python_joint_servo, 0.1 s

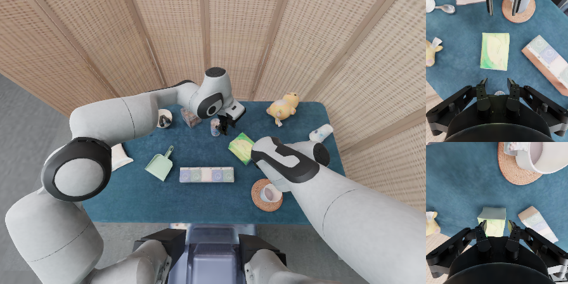R joints 13 -1 -8 -153 52 161 41, 458 -215 131, 25 28 -93, -77 64 -1, 53. L joints 23 52 -58 -95 32 121 42, 592 -67 144, -14 -23 -96, -78 62 -3, 48. Camera 213 -18 869, 39 4 -92, 7 -100 -1
right.servo_j([0.222, -0.012, -0.144, -2.664, 0.910, 2.809, 0.712])
right.gripper.move(0.053)
left.servo_j([0.398, 0.902, -1.018, -1.657, 0.552, 2.118, 0.728])
left.gripper.move(0.048)

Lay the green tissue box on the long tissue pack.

right.servo_j([0.210, 0.020, -0.157, -2.638, 0.970, 2.802, 0.668])
left.servo_j([0.321, 0.962, -0.980, -1.561, 0.575, 2.061, 0.766])
